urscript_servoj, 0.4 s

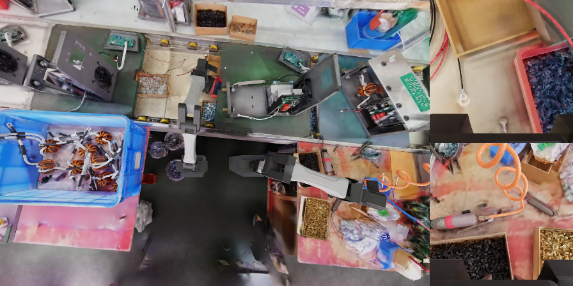R joints -109 76 78 -54 -8 -15, -92 -501 218, -6 -62 -78, -100 4 5, 30. L joints -8 134 112 -48 11 16, 490 112 29, 32 -23 -92, -45 -89 6, 33. Camera 40 84 898, 12 -4 -99, 0 -100 4
servoj([-1.9067, 1.3251, 1.3638, -0.9485, -0.1464, -0.2610]) # right
rq_move(151) # right
servoj([-0.1351, 2.3300, 1.9601, -0.8388, 0.1834, 0.2844]) # left
rq_move(140) # left

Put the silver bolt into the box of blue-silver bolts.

servoj([-1.9066, 1.3252, 1.3614, -0.9478, -0.1468, -0.2610]) # right
rq_move(152) # right
servoj([-0.1368, 2.3224, 1.8982, -0.7770, 0.1854, 0.2828]) # left
rq_move(133) # left
